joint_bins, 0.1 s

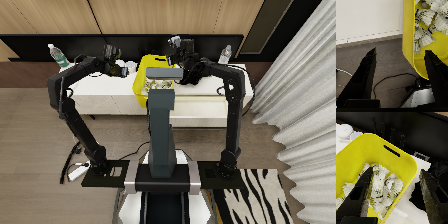R joints 49 99 -103 6 -29 -10, 493 -36 336, 82 40 -42, 44 -90 0, 59. L joints -28 79 -89 37 17 -8, 401 228 282, 56 -13 -82, -14 -99 6, 60. Camera -198 -29 950, 48 1 -88, 2 -100 0

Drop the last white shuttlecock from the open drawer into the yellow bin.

done
